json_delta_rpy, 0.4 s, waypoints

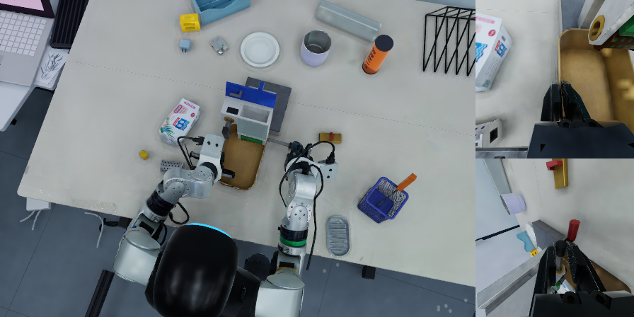R 366 -107 76, 72 19 -66, -68 0 -74, 16. L 315 74 34, 70 -6 -71, -1 -100 8, 3. Camera -1 -63 1130, 27 8 -96, 26 -96 0

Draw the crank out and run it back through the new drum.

{"right": {"position": {"x": -0.2, "y": -20.9, "z": 0.0}, "rotation": {"roll": -0.3, "pitch": -0.1, "yaw": -0.9}, "grip": 0.12}, "left": {"position": {"x": 0.0, "y": 0.0, "z": -0.1}, "rotation": {"roll": 0.0, "pitch": 0.1, "yaw": 0.0}, "grip": 0.01}}
